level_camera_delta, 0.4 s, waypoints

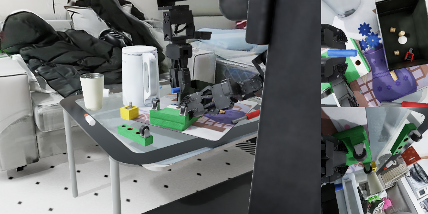R 80 339 951, -88 39 28, -21 -84 51, 0. L 70 294 1032, 4 100 -1, 54 -3 -84, 17. Camera 387, 0 33 94, 100 0 0

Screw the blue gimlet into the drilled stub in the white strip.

R503506500499500497500 L499510499500500500483
